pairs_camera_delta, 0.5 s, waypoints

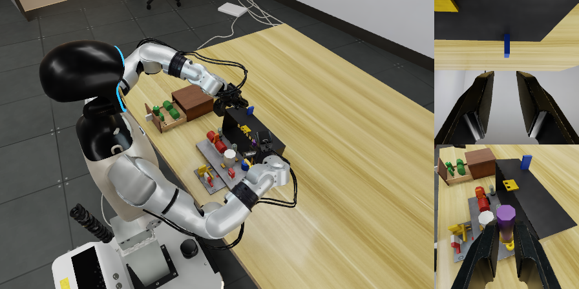R 109 9 819, -21 -33 92, 97 -16 16, 14. L 86 -137 912, 61 17 77, -54 -63 56, 24. Camera 790, 0 -65 -76

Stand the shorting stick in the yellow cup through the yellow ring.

R: position x=+2 y=-1 z=+1 rotation rx=+0.7 ry=+0.4 rz=+0.4 grip=-14 | L: position x=+0 y=+0 z=+0 grip=+1
